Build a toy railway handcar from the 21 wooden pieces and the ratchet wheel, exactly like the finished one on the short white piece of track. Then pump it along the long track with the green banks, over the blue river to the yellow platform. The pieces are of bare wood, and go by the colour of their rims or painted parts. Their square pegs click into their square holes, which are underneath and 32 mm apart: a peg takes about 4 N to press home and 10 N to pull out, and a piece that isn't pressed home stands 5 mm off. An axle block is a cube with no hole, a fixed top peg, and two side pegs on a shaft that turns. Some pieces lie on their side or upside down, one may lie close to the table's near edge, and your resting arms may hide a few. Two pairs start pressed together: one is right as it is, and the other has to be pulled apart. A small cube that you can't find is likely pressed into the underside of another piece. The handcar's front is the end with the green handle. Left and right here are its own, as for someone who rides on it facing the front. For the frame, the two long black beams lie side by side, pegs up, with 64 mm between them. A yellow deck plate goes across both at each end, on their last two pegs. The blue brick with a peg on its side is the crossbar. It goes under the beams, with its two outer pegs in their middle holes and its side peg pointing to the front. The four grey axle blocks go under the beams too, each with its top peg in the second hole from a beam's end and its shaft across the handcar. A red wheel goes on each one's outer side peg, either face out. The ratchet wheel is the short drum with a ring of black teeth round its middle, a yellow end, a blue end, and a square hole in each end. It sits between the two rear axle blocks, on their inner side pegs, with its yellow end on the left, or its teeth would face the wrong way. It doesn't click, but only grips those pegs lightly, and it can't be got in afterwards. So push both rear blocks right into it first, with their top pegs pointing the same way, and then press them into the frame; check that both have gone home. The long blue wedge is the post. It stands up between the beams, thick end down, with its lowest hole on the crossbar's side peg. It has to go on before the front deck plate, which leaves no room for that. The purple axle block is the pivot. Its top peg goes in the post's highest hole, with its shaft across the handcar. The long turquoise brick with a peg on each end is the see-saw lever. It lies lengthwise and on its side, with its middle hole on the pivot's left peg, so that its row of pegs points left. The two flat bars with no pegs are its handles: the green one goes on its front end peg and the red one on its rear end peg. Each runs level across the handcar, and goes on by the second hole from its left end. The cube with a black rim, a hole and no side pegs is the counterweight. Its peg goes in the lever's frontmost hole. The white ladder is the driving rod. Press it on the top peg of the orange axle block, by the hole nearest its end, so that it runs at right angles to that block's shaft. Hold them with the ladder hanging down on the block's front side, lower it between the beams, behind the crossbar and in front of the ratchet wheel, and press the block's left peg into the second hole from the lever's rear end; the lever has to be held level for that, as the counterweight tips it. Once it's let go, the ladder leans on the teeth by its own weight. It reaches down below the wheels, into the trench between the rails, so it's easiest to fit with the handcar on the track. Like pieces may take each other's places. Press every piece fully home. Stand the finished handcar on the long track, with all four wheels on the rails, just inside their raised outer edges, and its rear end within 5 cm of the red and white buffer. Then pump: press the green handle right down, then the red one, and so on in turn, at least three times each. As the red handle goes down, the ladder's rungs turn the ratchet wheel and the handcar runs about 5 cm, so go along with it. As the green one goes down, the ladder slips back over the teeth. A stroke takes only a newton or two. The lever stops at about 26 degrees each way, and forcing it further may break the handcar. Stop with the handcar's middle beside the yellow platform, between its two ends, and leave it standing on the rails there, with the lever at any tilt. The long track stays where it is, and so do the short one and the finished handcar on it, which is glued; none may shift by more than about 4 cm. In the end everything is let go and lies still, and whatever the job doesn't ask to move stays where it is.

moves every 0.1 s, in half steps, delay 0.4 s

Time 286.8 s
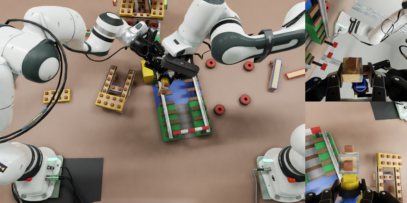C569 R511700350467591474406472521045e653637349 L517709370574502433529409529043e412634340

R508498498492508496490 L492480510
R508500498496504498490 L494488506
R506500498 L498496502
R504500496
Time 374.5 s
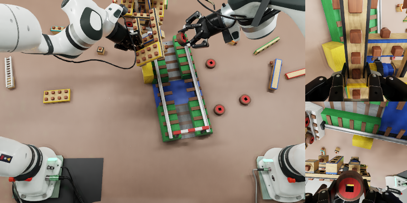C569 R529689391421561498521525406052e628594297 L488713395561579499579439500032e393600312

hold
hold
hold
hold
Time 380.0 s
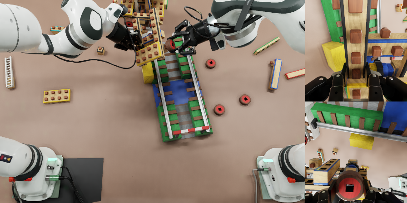C569 R518698389420560499519523405052e623597304 L488713395561579499579439500032e393600312

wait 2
R498502502
R496502504
R496502504
R494504504
R494504504
R494504504
R494504504
R494504504
R494504504
R494504504
R494504504
R494504504
R494504504
R494504504
R494502504
R494500504
R496500504
hold
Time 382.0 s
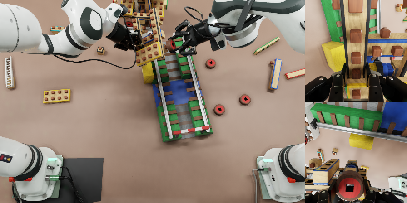C569 R519698389420560499518523404052e623597303 L488713395561579499579439500032e393600312

hold
hold
hold
hold
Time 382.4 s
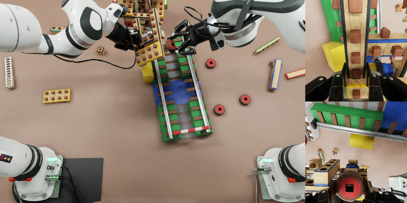C569 R518698390420560499518523404052e623598304 L488713395561579499579439500032e393600312

R500500496
R502500496502498500490
R502500496
hold
R502500496
R500502496
hold
R500502498
R500504498
R498504498
R498504498
R496506498
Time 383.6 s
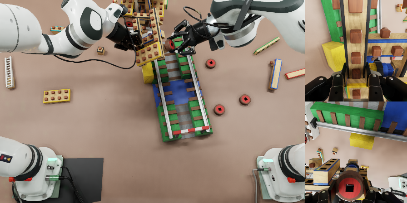C569 R518698389420560499519523405052e623598304 L488713395561579499579439500032e393600312

R496506500
R496508500
R496508500
R494508500
R494508502
R494508502
R494508502
R494508502
R496508502
R496506502
R496504502
R496502502 L502496502
R496502500 L504496500
R496502500 L504496500
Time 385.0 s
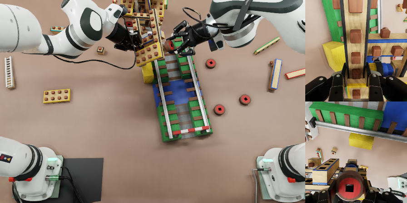C569 R517699389420560498520524405052e623598305 L488714395561579499579439500032e393600312

L506496500
L506496500
L506496500
L506496500
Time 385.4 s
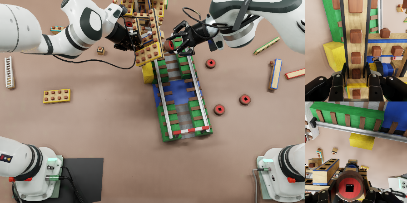C569 R517699389420560499519524405052e623598305 L488714396561579499579439501032e393600312

L506496500
L506496500
L506496500
R498500500 L506496500
R500500500 L506496500
R500500502 L506496500
L506496500
R500500504 L506496500
R500500504 L506496500
R500502504 L506496500
R498502506 L506496500
R498502506 L506496500
R496502504 L506496500
R496502504 L506496498
R496504504 L506496498
R496502504 L506496498
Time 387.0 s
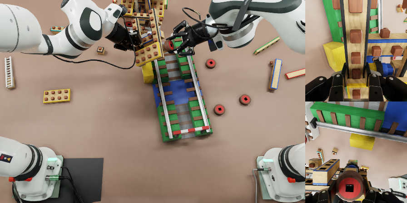C569 R517699390420560499519524405052e622598305 L487714396561579500579439501032e393600312

R496502504 L506496498
R496502504 L506496498
R496502504 L506496498
R496502504 L506496498
R496502504 L506496498
R496502504 L506496498
R496502502 L506496498
R496502502 L506496498
R496502502 L506496498
R496502502 L506496498
R496502502 L506496498
R496502502 L506496498
R498500504 L506496498
L506496498
R500498504 L506496498
R500498504 L506496498
R502498504 L506496498
R502496504 L506496498
R502496504 L506496498
R502496504 L506496498
R502496504 L506496498
R502498504 L506496498
R500498502 L506498498
R498500502 L506496498
L506498498
R496500502 L506498498
R496502502 L506498498
R494502502 L506498498
R494502502 L506498498
R494502502 L506496498
R494502502 L506498498
R494502502 L506498498
R494502502 L506498498
R494502502 L506498498
R494502502 L506498498
R494502502 L506498498
R494502502 L506498498
R494502502 L506498498
R494502502 L508498498
R494500502 L508498498
R494500502 L508498498
R496500502 L508498498
R498498500 L508498498
R500496500498500500490 L508498498
R502494498496502500490 L508498498
R502494498490506500490 L508498498
R504492498484510500490 L508498498
R502492500476516500490 L508498498
R502490500472520500490 L508498498
R500490500470520500490 L506498498
R500490500472520500490 L506498498
R498492500478514500490 L506498498
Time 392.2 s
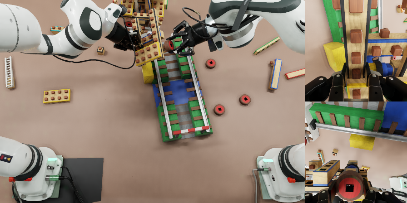C569 R517700390420560499517521404052e622598305 L487714396561579500579439501031e393600312

R498492500486508500490 L506498498
R496494500490504500490 L506498498
R494496500492504500490 L506498496
R494496500492502498490 L506498498
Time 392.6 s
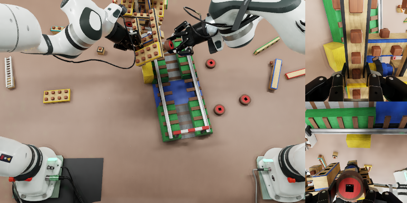C569 R517699390420560499508510401052e622598305 L487714396561579500579439501031e393600312

R492498500492500498490 L506498496
R492498500492498500490 L506498496
R492500500492498504490 L506498498
R492500498494500504490 L506498496
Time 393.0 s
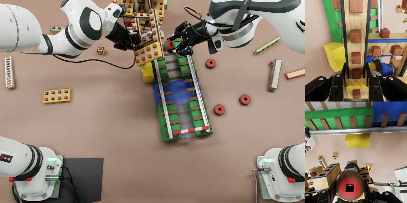C569 R517699390420560499506507400052e622598305 L487714396561579500579439501031e393600312

R496496500498504504490 L498504498
R498494500500504502490 L496506498
R498494500502506498490 L498504496
R500492498502504496490 L498504496
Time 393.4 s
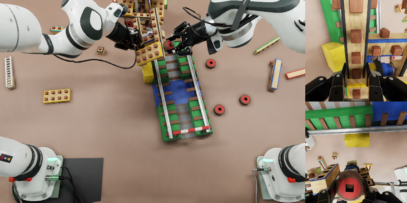C569 R516700390420560498506506400052e622599306 L489713396562579500579438500031e393600312

R500492498500500494490 L500504494
R502492498 L500504494
R502490498496498498490 L502504494
R502490498 L502504494
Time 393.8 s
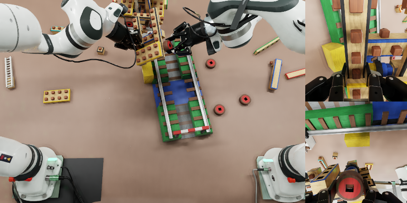C569 R516700390419559499505505400052e622599306 L488713396561579500579439500031e393600312

R502490498 L502504494
R502490498 L502504494
R502490498 L502504494
R502490498 L502504494
R502490498 L502504494
R502490498 L502504494
R502490498 L502504494
R502490498 L502504494
R502490498 L502504494
R502490498 L502504494
R502490498 L502504494
R502490498 L502504494
R502490498496498498518 L502504494
R502490498496498498518 L502504494
R502490498496498498518 L502504494
R504490498496498498511 L498506496
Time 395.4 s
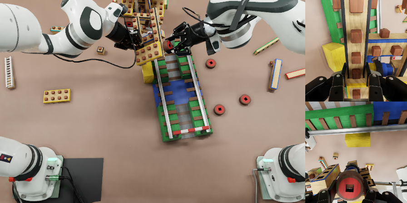C569 R515700390420559500504506400052e621599306 L488713396561579500579439500031e393600312

R510492500 L486512500
R510492502 L484512500
R510492502 L484512500
R512494504 L484512502
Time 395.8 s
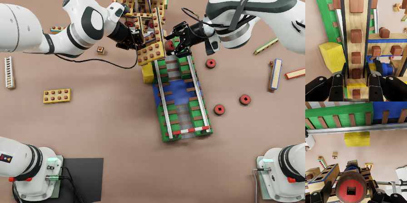C569 R514700390420559499505505400070e621599306 L490712395562579500579438499031e393600312

R514498502 L486510502
R512498500 L490508500
R508498498 L496504500
R530488498504500500500
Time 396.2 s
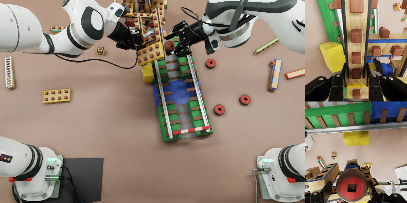C569 R514699390420560498505504400070e621599306 L490712395562579499579438499031e393600312

R552478498508500498500
R574498500516492488500
R590520500524484478500
R572524492522484480500
